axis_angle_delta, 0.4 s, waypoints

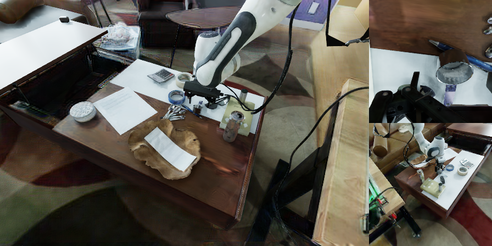R 630 -71 55, -1 0 -100, 95 31 -1, 88. Camera 331 504 673, 36 -54 -76, -81 -59 4

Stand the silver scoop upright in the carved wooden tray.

position: 0.6 -0.1 -2.9; rotation: 0.02 -0.99 0.10 0.5
